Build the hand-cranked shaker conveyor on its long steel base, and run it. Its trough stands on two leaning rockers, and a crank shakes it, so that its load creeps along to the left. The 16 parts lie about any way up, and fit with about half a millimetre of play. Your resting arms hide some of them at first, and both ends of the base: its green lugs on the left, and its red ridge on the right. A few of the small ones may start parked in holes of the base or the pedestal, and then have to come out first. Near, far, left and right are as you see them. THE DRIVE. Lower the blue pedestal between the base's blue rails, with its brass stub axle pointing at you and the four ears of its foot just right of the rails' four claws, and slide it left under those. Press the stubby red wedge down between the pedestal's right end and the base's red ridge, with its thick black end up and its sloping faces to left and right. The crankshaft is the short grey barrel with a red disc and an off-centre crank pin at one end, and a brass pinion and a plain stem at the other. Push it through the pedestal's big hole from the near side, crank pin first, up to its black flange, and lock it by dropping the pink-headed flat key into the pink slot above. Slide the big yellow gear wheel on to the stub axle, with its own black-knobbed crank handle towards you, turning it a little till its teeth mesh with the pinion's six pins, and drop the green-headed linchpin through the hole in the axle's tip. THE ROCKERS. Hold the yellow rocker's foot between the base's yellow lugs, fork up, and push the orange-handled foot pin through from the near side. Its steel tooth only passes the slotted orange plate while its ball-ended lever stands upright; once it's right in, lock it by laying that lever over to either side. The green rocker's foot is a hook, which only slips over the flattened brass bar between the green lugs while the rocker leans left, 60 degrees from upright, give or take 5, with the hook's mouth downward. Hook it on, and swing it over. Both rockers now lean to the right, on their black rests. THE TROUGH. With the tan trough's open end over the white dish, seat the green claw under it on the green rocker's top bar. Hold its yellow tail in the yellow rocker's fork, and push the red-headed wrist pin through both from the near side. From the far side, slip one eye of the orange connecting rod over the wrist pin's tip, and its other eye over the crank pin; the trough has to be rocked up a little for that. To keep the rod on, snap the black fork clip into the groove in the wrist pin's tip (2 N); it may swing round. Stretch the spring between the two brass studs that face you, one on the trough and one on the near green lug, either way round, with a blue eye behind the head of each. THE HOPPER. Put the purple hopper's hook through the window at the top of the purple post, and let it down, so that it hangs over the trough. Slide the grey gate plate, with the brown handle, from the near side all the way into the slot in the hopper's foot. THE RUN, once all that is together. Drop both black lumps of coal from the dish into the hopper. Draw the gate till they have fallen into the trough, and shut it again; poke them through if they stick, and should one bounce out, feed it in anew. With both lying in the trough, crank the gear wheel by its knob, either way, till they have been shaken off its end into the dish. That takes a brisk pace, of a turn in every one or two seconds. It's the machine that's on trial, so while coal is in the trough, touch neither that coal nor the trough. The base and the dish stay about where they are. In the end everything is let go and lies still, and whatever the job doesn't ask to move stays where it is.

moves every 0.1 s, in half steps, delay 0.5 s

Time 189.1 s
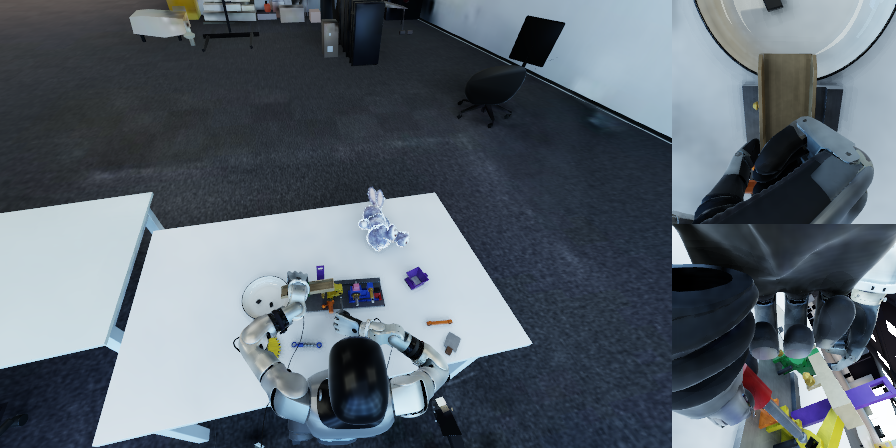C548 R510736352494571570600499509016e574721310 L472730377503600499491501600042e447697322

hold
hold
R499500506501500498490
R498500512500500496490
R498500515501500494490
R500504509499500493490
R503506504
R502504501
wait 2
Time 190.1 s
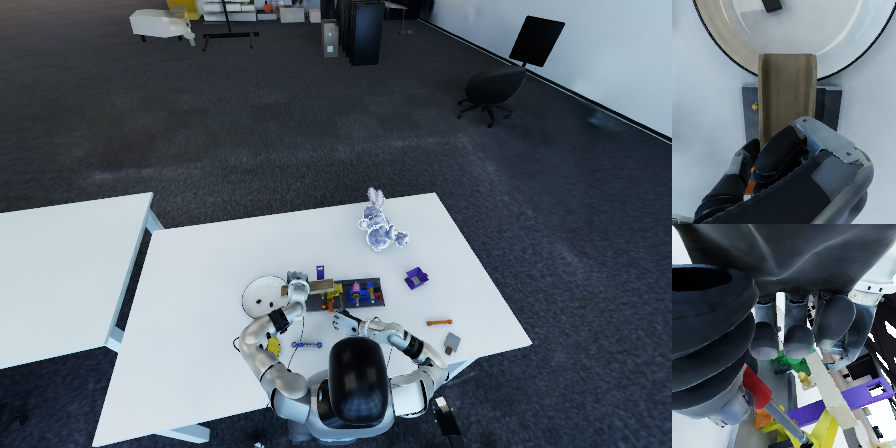C548 R509735354495570571600498509016e574721310 L472730377502600499492501600042e447697322

hold
R500502504
R500502509
R499502511
R498502512
R498500508
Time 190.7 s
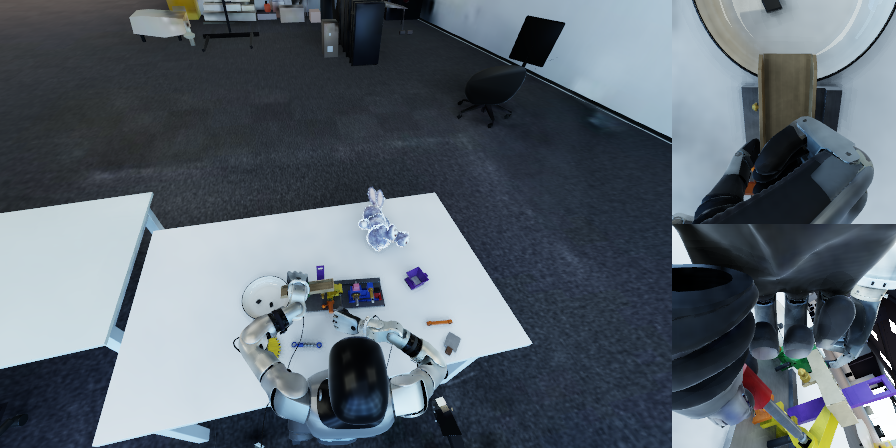C548 R509736354496570571600496509016e573720312 L472730377502600499492501600042e447697322

R500500504
hold
hold
R501500507
R499500513
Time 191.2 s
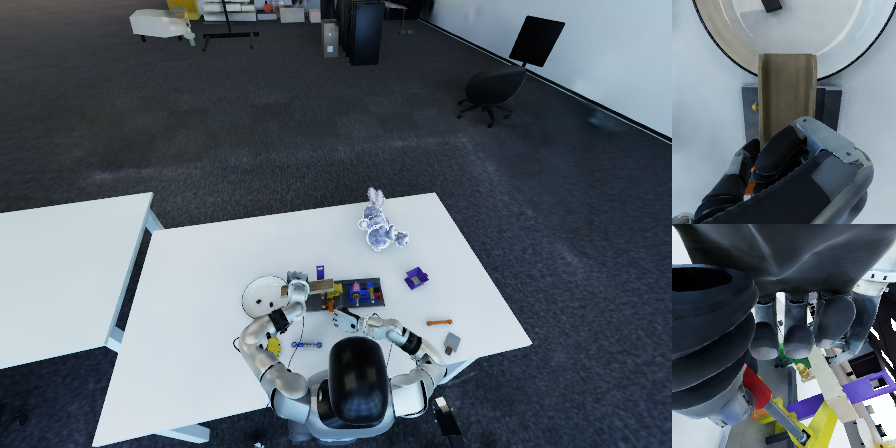C548 R509736356496571570600496509016e573720313 L472730377502600499492501600042e447697322

R499500511
R498500512
R498500515503502499490
R500500512
R500500512
R500500500500500500490
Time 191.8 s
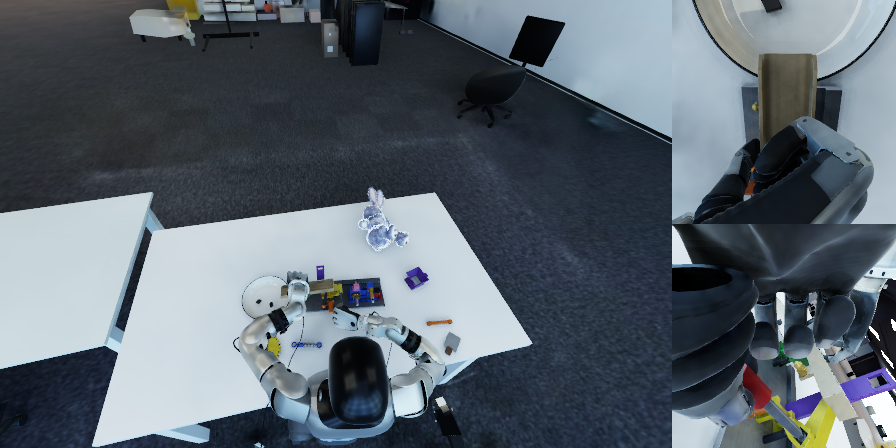C548 R509736358496571570600497509016e572720313 L472730377502600499492501600042e447697322

hold
hold
hold
R502498501502504501490
R504496502504506500490
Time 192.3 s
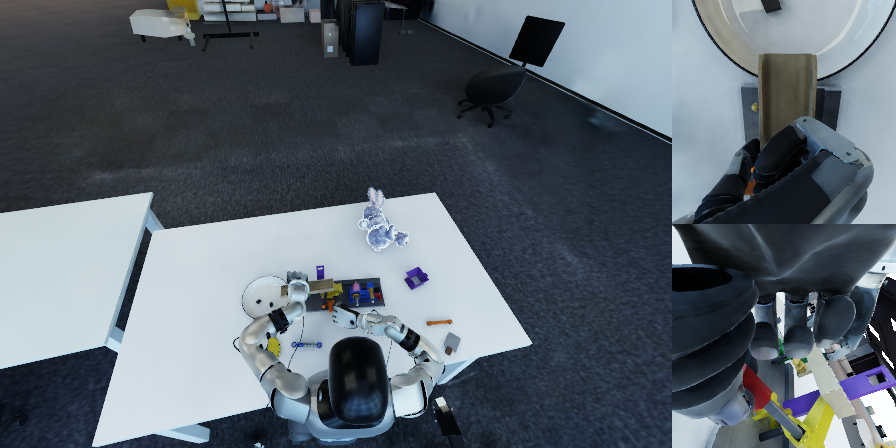C548 R509736359496571570599496510016e572719314 L472730377502600500491501600042e447697322

R502496508504506500490
R501496514
R502496517
R502496522
R503496524
R502496522e502486513
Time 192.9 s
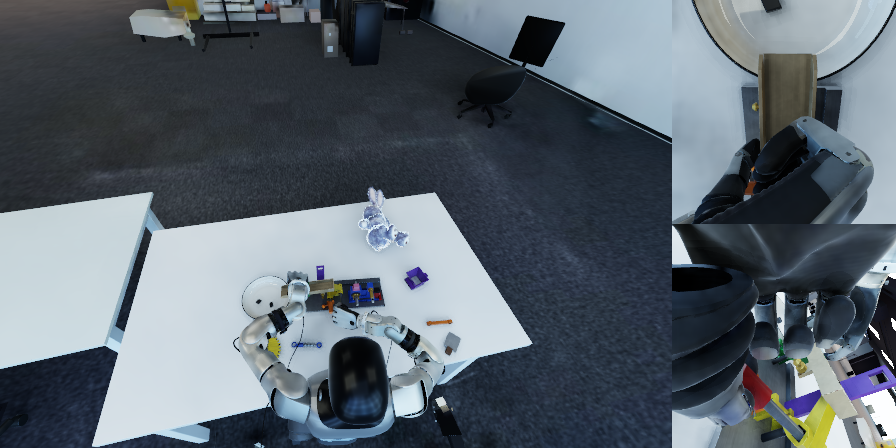C548 R509736359497571571600496508016e572720314 L472730377502600499492501600042e447697322

R504496514e505486507
R504496509
R503496506
R505496507
R505496507
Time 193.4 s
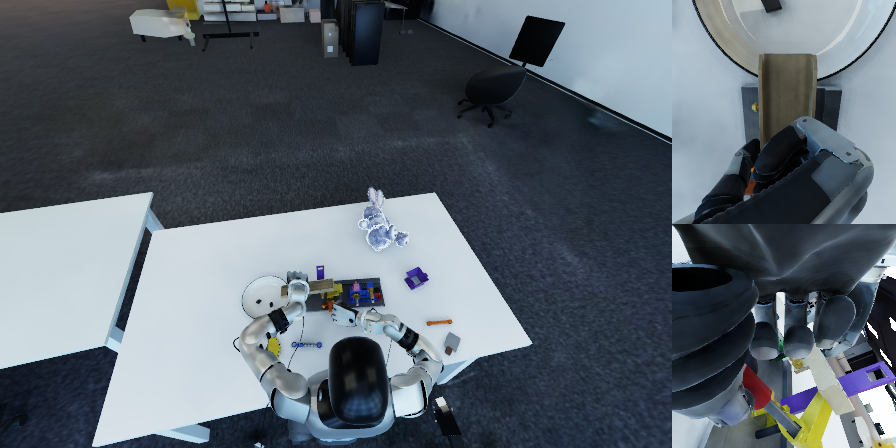C548 R508736361497570571600496508015e571719315 L472730377502600499491501600042e447697322

R505496507
R503496506
R503496506
R503496504
R503498504
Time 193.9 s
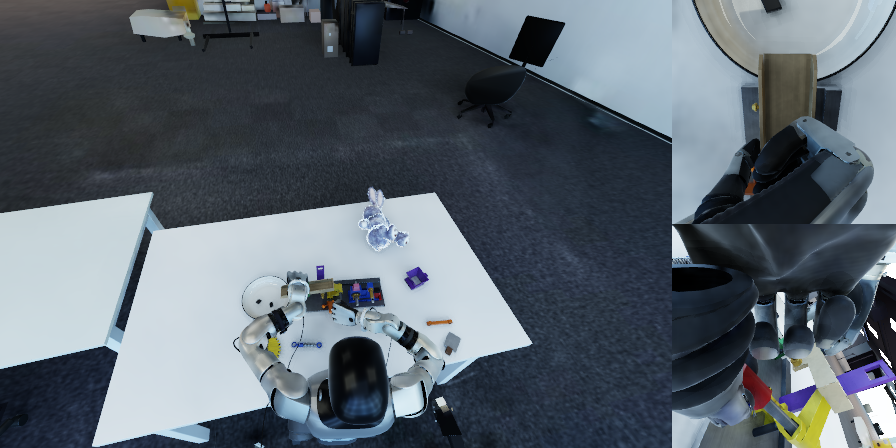C548 R508736362497570571600496508015e571718316 L472730377502600499491501600042e447697322

R503498504
R503498504
R503498504
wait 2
L500500500499502502520
L500500500499502502520
L500500500500500500516
L503496504
L503496504
L503498504
hold
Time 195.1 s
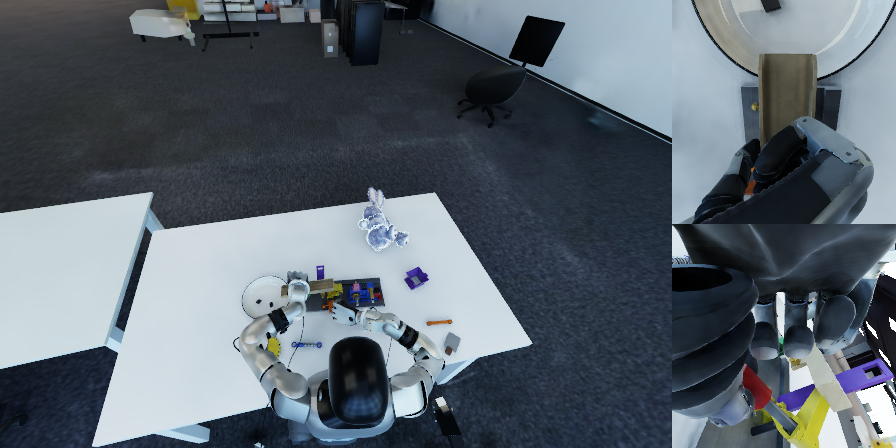C548 R508736362498570571600496507015e571718316 L471731377501600498492502600053e447697322

hold
hold
hold
hold
R501500503
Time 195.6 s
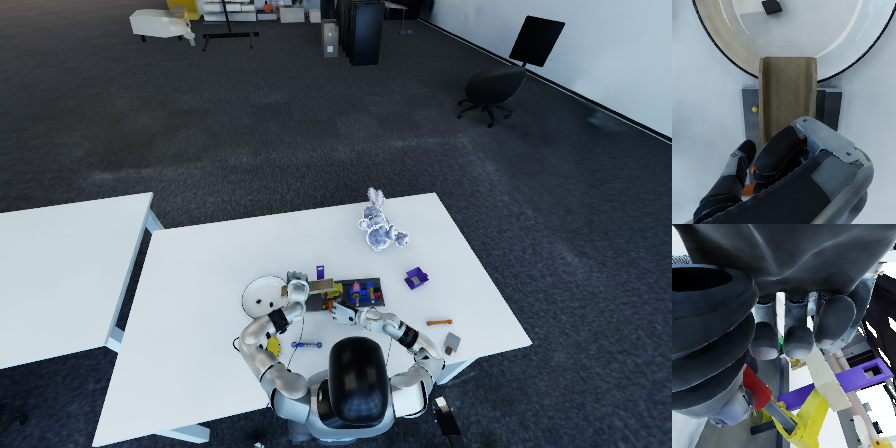C548 R508736362498570571600496507015e571718316 L471730377502600499492501600054e447697322

R502498505
R500498512
R500498516
R500500500
R500500500500500500490
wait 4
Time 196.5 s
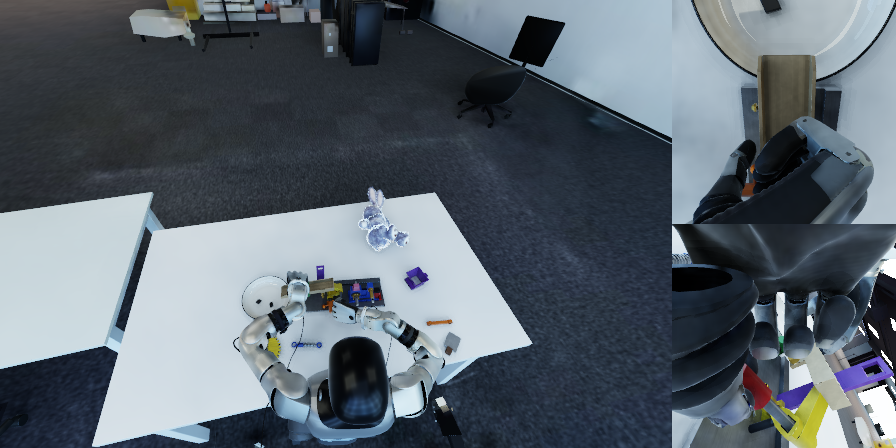C548 R509736363497570571600496509015e571717317 L472730377502600499492501600054e447697322

R497500496499494502490
R497502494497490501490
R498502495497492501490
R498502495497494501490
R498502495
R496504495
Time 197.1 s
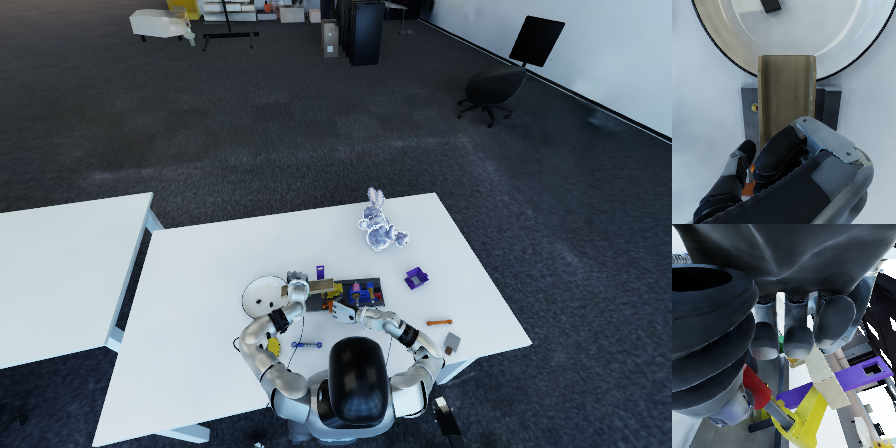C548 R509736363497570571600496509015e571717317 L472730377502600499492501600054e447697322

R494506494
R491506495
R491504495e502492505
R490502492e502490505
R491500491
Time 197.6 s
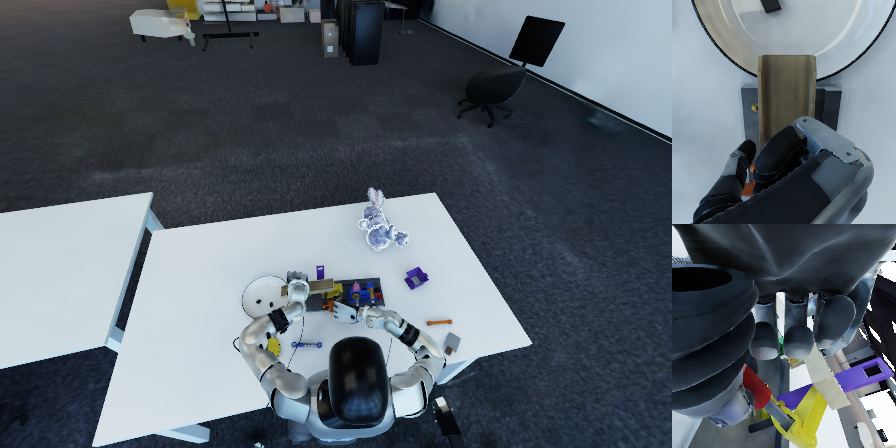C548 R509736363495571571599496511015e572716317 L472730377502600499492501600054e447697322

R493500492
R495500497
R494502503
R494504506
R493504508
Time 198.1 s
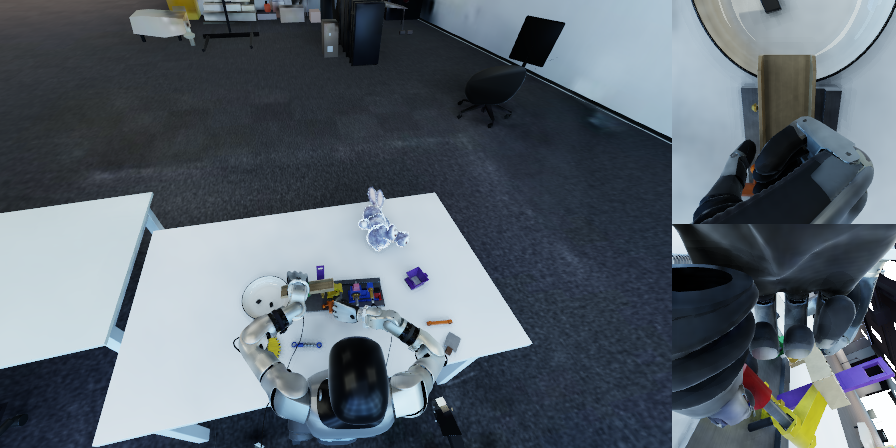C548 R509736364496570571599495511015e572715317 L472730377502600499492501600054e447697322

R492504510
R493504508
R493504508
R492502510
R500500500500500500490
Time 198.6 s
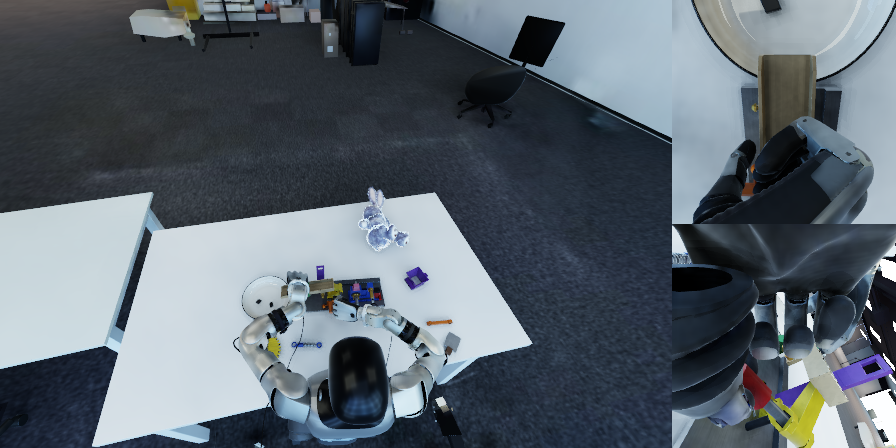C548 R509736365495571570599496511015e572715318 L472730377502600499492501600054e447697322

R500500500
hold
R498502499
hold
R495502497496494498490
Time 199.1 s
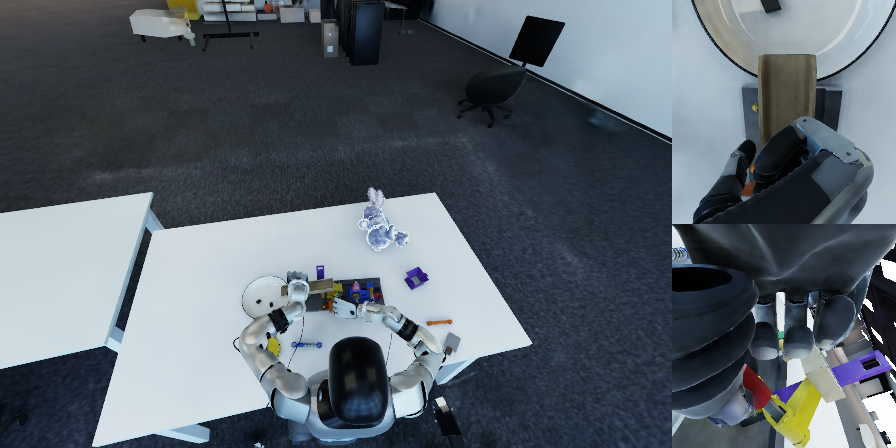C548 R509736367495571570599496512015e571714319 L472730377502600499492501600054e447697322

R492502493492488498490
R495502493494488499490
R496502491495492502490
R496504491497494501490
R493506492496494500490
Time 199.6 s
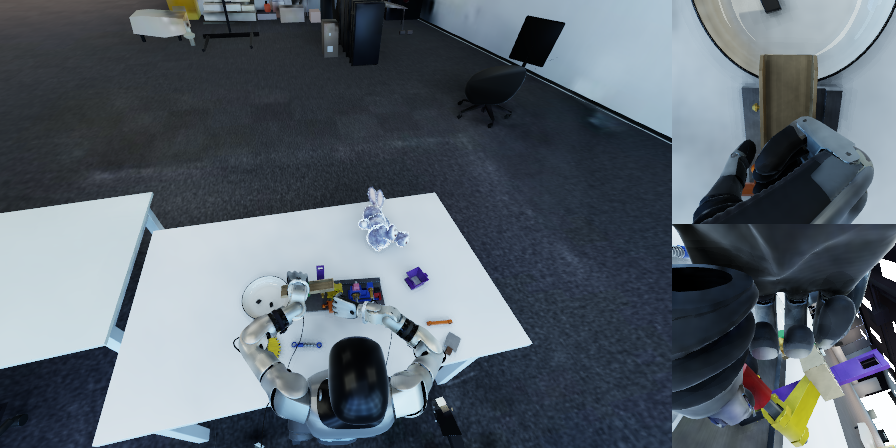C548 R509736367495571570599496511015e571714319 L472730377502600499492501600054e447697322

R493506492497494501490
R491506491497494501490
R490504490
R490502490
R490500490
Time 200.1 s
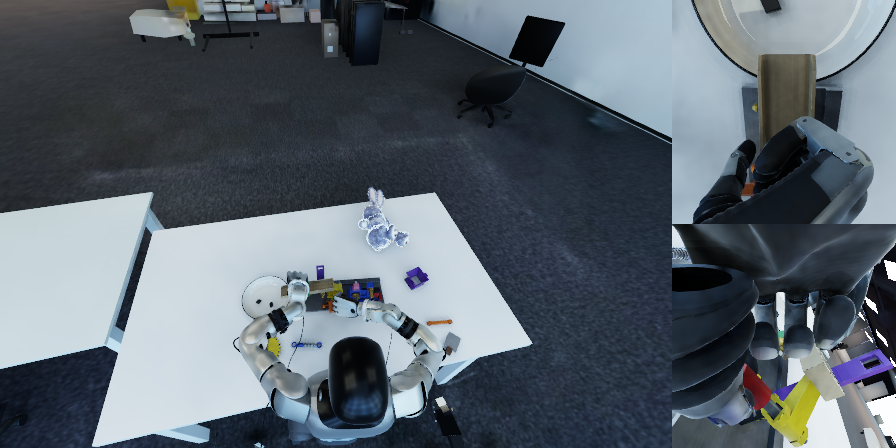C548 R509736368494572569599495514015e571713320 L472730377502600499492501600054e447697322

R491500491
R491502495495496502490e501488507
R490504501496496503490e497488510
R492504502
R491502504
R492502507
R491502504
R490502506
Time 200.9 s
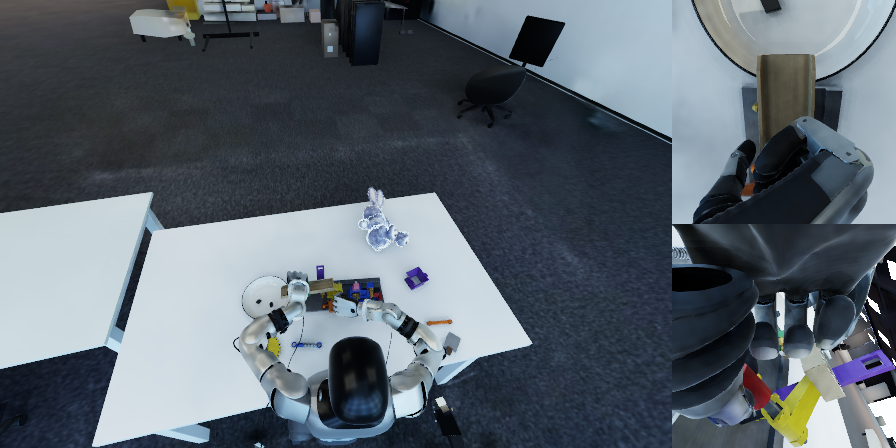C548 R509736368494572569599494515015e571712321 L472730377502600499492501600054e447697322

R492504507
R491502504
R492502498
R493502496
R494502494
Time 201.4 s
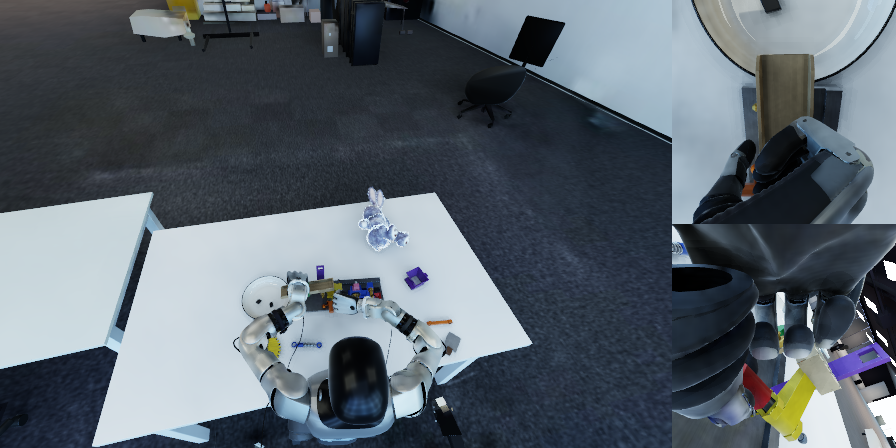C548 R509736370493572569599496515015e570711322 L472730377502600499492501600054e447697322

R494502494
R492502493
R494502494
R494502494
R494502494
R494502494
R496502495
R496502495
